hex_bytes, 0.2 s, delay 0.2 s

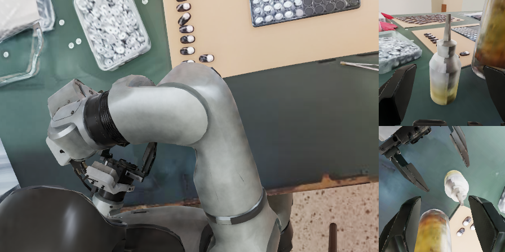R -283 610 10, -12 99 -12, -57 4 82, 45. L -291 691 0, 38 4 92, 92 -1 -38, 69. Camera 767, -27 96 1, 96 27 0

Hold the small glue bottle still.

8077FF80380080080072382580E7F3800800800265
